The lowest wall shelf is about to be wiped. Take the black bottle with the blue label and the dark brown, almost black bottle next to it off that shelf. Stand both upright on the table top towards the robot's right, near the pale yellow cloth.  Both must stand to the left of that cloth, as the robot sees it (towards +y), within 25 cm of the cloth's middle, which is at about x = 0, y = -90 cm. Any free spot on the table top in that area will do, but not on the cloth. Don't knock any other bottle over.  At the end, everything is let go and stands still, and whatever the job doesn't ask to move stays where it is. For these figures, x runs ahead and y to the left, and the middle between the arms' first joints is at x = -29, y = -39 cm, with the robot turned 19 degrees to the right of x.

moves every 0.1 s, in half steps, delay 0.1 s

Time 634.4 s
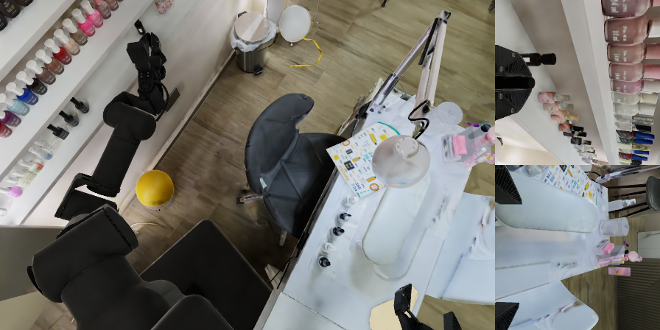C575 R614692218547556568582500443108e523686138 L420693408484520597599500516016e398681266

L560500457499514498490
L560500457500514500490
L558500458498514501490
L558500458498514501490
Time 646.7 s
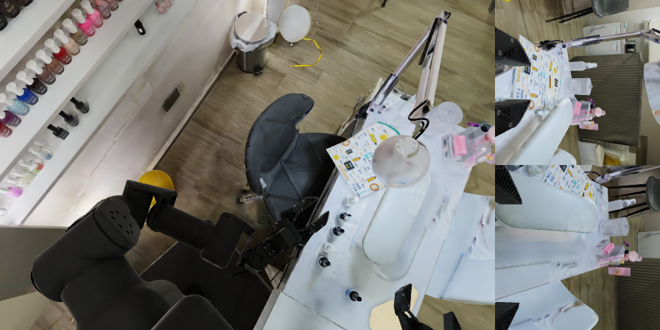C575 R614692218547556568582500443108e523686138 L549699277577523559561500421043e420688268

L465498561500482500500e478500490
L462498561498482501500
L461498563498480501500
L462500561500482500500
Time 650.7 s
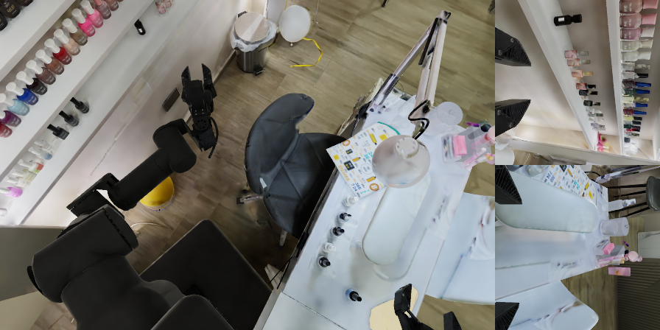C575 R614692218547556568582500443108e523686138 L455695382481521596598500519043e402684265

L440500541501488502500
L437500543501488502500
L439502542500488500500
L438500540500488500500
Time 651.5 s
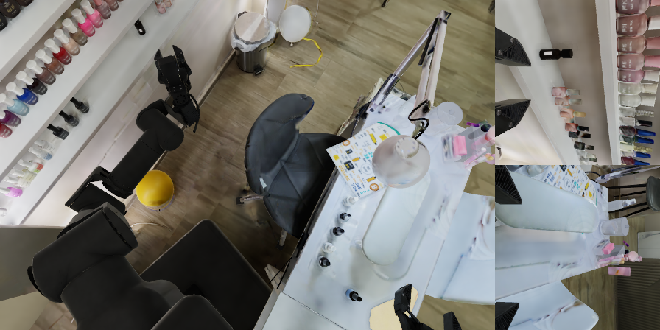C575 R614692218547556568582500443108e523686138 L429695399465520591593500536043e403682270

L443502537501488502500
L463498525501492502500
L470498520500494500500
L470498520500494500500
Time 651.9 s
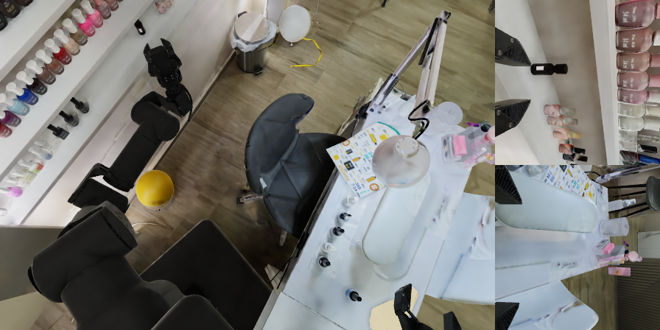C575 R614692218547556568582500443108e523686138 L421696405459520589591500542043e404681274

L469500519
L477500516500496500500
L479500512
L484498512502496499500
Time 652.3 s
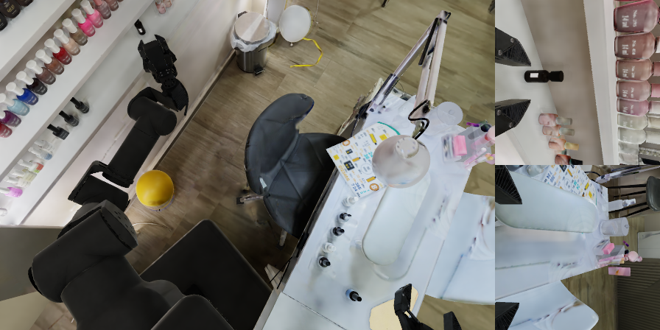C575 R614692218547556568582500443108e523686138 L416696408457520588590500544043e405680275

L485500509
L485500509
L485498509501496502500
L486498508
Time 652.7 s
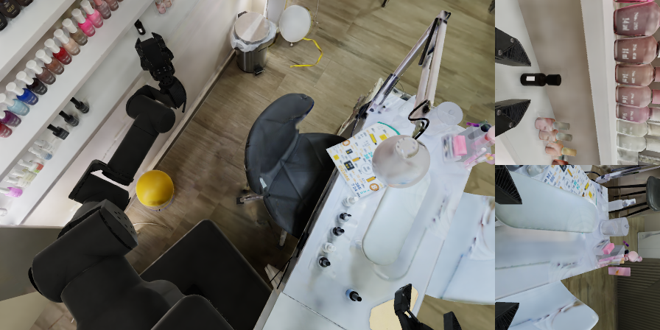C575 R614692218547556568582500443108e523686138 L413696410455520587589500546043e405680277

L494498506
L497500502
hold
hold
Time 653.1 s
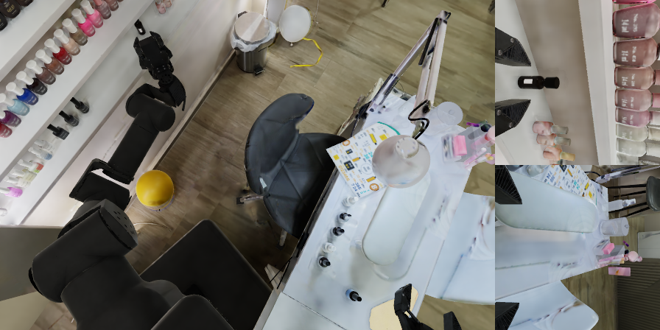C575 R614692218547556568582500443108e523686138 L413696410454520587588500547043e406680278

L488502519
L480502536
L472502550
L472500550499498498500
L475500543
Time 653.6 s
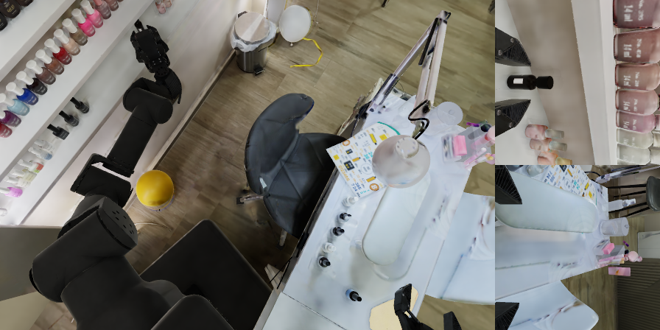C575 R614692218547556568582500443108e523686138 L408697419454520587588500547043e407677283

L487500524
L489502521
L490502522
L490498522
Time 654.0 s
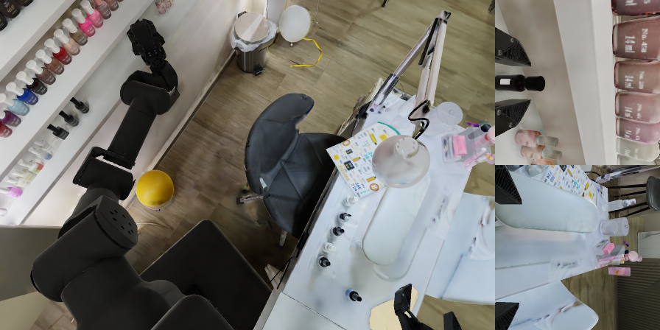C575 R614692218547556568582500443108e523686138 L405697424454520586588500547043e409675287

L493500519
L493500516
L494500513
L494498513
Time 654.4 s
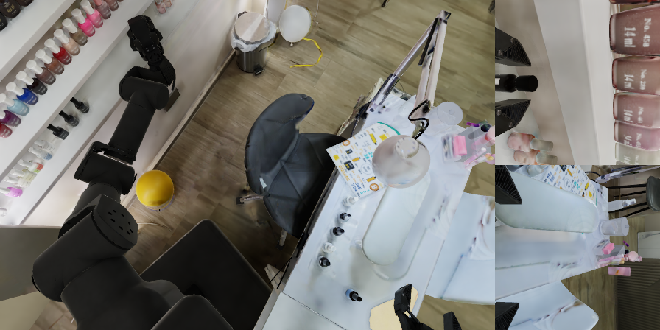C575 R614692218547556568582500443108e523686138 L403697428454520586588500547043e411674290

L494500513
L495498510
L499500505
hold
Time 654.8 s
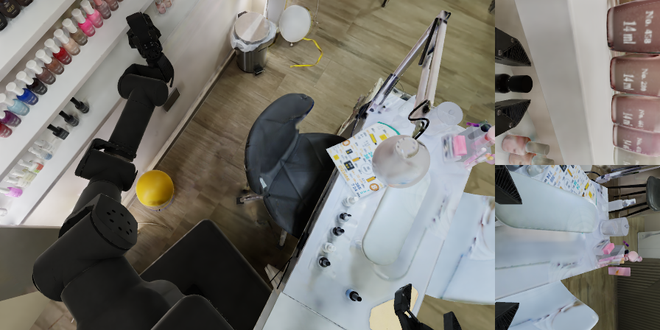C575 R614692218547556568582500443108e523686138 L402697430454520586588500547043e411673292

hold
hold
hold
L500500500500500500460
L500500500500500500460
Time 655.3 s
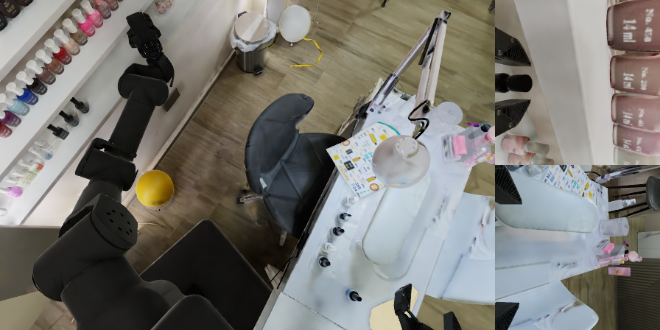C575 R614692218547556568582500443108e523686138 L402697430454520586588500547033e411672292

L500500500500500500467
L500500500500500500480
L500500500500500500480
L500500500500500500480
L501486497
L504474495
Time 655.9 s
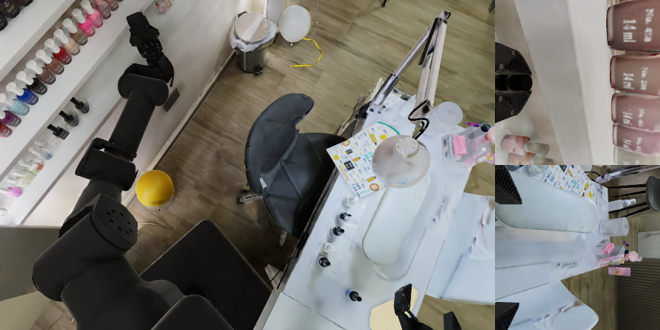C575 R614692218547556568582500443108e523686138 L402696430454521586588500547020e411672292

L501478497
L499494498
L498502497
hold
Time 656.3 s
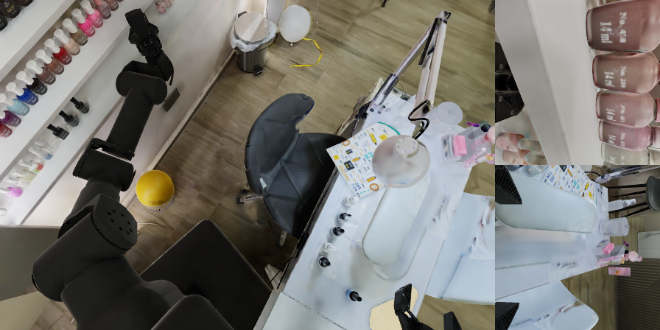C575 R614692218547556568582500443108e523686138 L403693429454520586588500547020e410672291

hold
hold
hold
L510500485
L519498470
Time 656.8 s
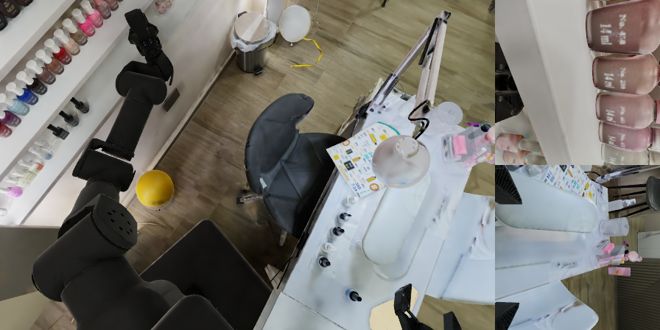C575 R614692218547556568582500443108e523686138 L403693429454520586588500547020e410673291

L539498460500506500490
L553498456500510500490
L556498457500510500490
L558498458500510500490
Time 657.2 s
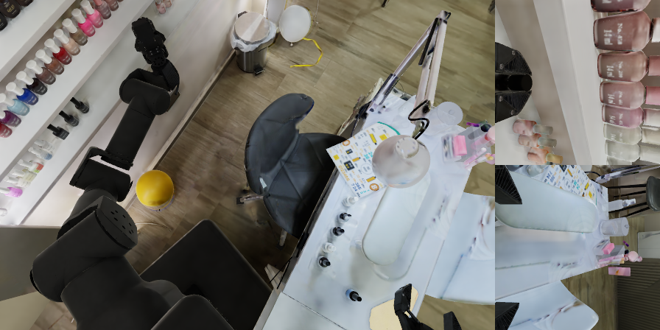C575 R614692218547556568582500443108e523686138 L412692420458520588590500543020e407676284

L561498458500512500490
L561500458498512501490
L558500458498514501490
L562500455500516500490
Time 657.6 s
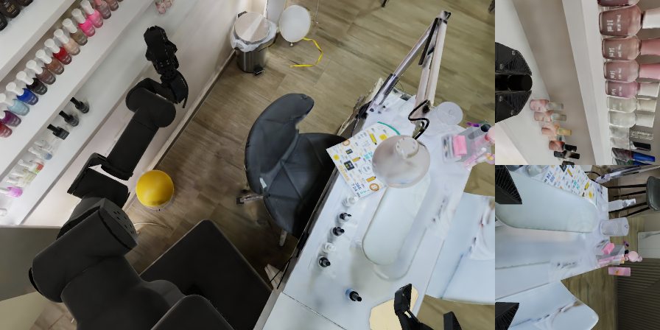C575 R614692218547556568582500443108e523686138 L422691412464520591593500537020e405679279

L557502456500514500490e495514465
L559502455500516500490e495514465
L559500455500518500490
L556500454500518500490
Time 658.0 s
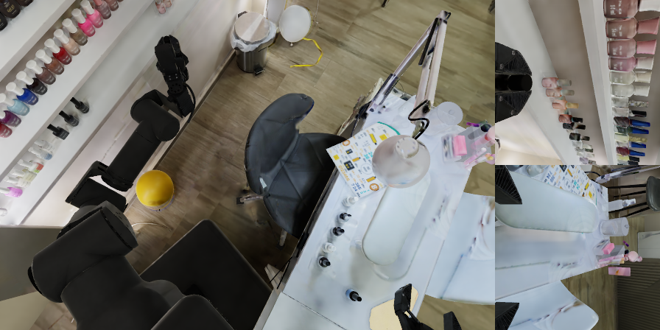C575 R614692218547556568582500443108e523686138 L436691402476520595597500525020e402681272

L558502453500520500490
L560502452500520500490
L555504452498520501490
L557504451498520501490
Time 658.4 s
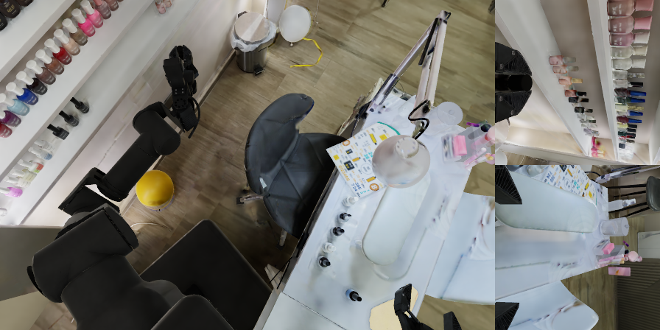C575 R614692218547556568582500443108e523686138 L447691393489520597599500511020e398681266

L556502450500520500490
L556502450500522500490
L552502450500520500490
L553502449501520502490e486500473
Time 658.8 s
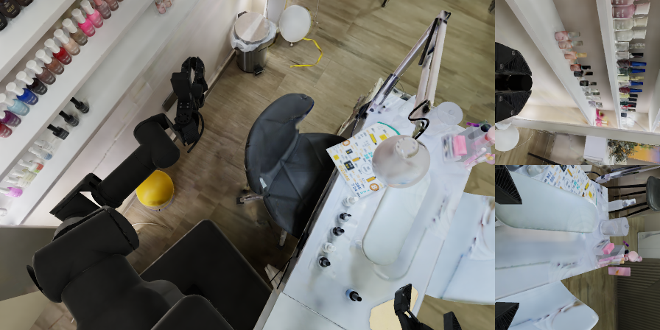C575 R614692218547556568582500443108e523686138 L458691383503521598600500497020e394680262

L553500449501520502490
L552504447498520501490
L552502447500520500490
L551500448500520500490
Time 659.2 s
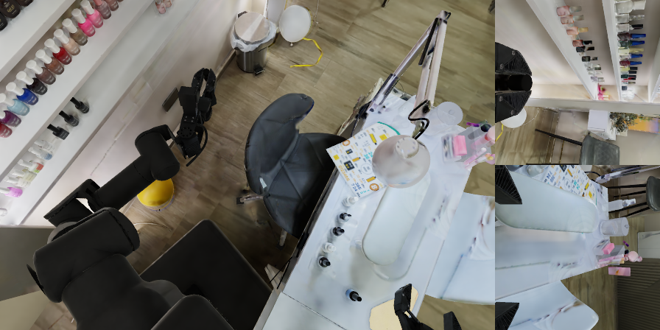C575 R614692218547556568582500443108e523686138 L469691373517520596598500483020e391679258

L551500446500520500490
L551500446500520500490
L551502446500520500490
L549500447500520500490
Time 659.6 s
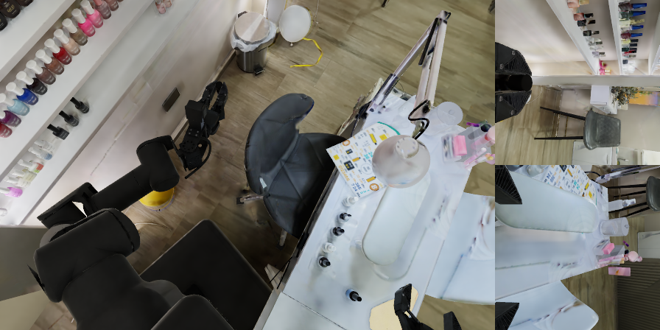C575 R614692218547556568582500443108e523686138 L479691362530521593595500469020e388678256

L550502444500520500490
L548500445500518500490e496498486
L547502443500518500490e496500486
L549502442500520500490
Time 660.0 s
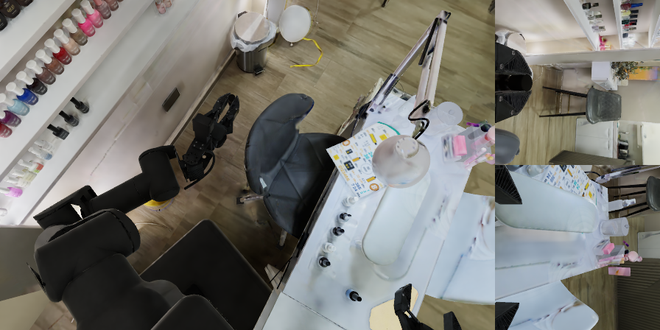C575 R614692218547556568582500443108e523686138 L488691353541521589591500458020e387677255

L547502443500520500490
L545500443500518500490
L545502440500518500490
L546502441500518500490
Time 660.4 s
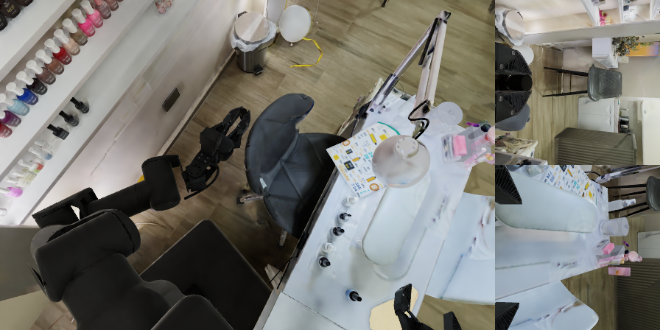C575 R614692218547556568582500443108e523686138 L498692339554521582584500445020e385676254

L546502441500518500490
L547500439502518499490
L545500440502518499490e503504493
L545500440499518498490
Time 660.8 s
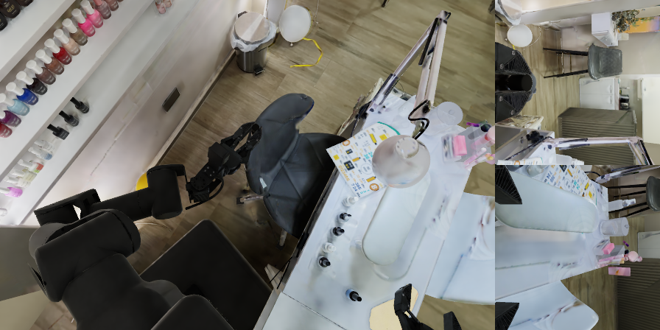C575 R614692218547556568582500443108e523686138 L506692329562521575577501436020e385675254

L543500439499518498490
L543498439500518500490
L543498439500516500490
L544498438502518499490
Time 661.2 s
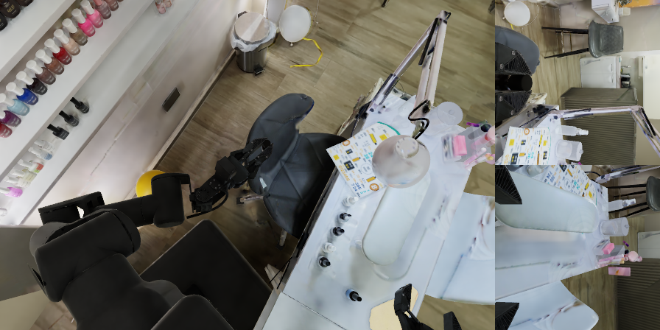C575 R614692218547556568582500443108e523686138 L516693315572521566568500427020e386676254

L543500439502518499490
L540500438500516500490
L541502436500516500490
L542498437501516497490
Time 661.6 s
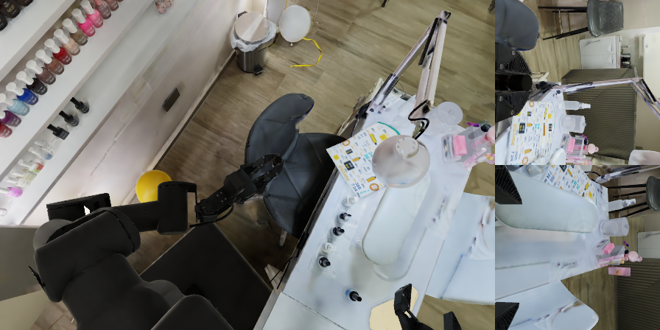C575 R614692218547556568582500443108e523686138 L524693303579521557559500419020e388677255

L539500437499516498490
L539502437500516500490
L539502437500516500490
L538500435500516500490
